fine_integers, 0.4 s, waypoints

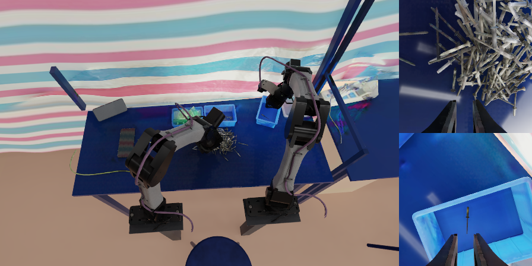R 425 -285 101, 18 26 -95, 75 -66 -4, 13. L 258 -18 53, 12 -24 -96, 39 -88 27, 14. Camera -172 44 973, 48 -1 -88, -6 -100 -2
42506,-28524,10069,-26940,-12063,-4084,1342,25780,-1840,5278,28160,6055,1065,1356

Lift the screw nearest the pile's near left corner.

43631,-29683,11603,-27453,-12224,-4884,1364,24712,-1148,4263,28594,6160,704,1303
